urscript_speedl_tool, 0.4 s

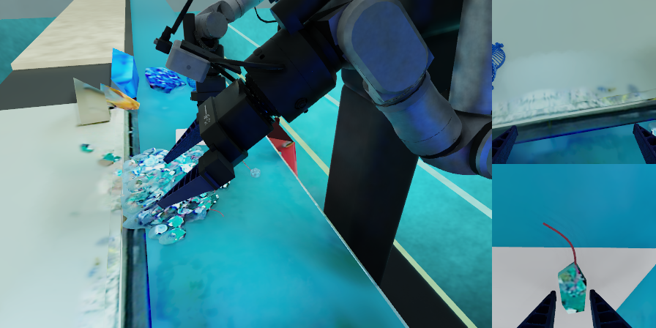R -93 462 964, 3 99 -17, 98 0 18, 30. L -98 244 368, -80 59 -14, -14 5 99, 103. Camera 481, 0 52 85, 100 0 0

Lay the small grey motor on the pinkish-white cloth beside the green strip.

speedl(in_tool([-0.008, -0.002, -0.038, 0.00, 0.00, -0.01]), a=5) # right
rq_move(180) # right
speedl(in_tool([0.000, 0.000, 0.000, 0.00, 0.00, 0.00]), a=5) # left
rq_move(0) # left
